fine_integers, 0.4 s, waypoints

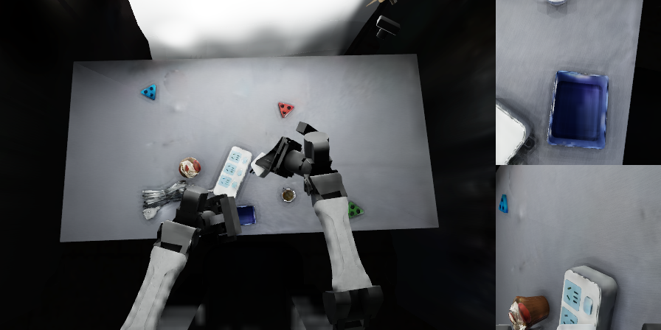R 560 -47 100, 42 65 -63, -14 -64 -76, 25. L 399 81 65, 9 -54 -84, -97 -22 4, 73. Camera 437 -7 910, 15 0 -99, -1 -100 0
55996,-4693,9989,-22523,3856,-4321,2547,39869,8120,6509,21166,-16623,5831,7264

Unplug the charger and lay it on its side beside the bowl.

56325,-6647,8442,-21958,8680,-2143,0,40285,7459,8159,20053,-17659,6212,7398
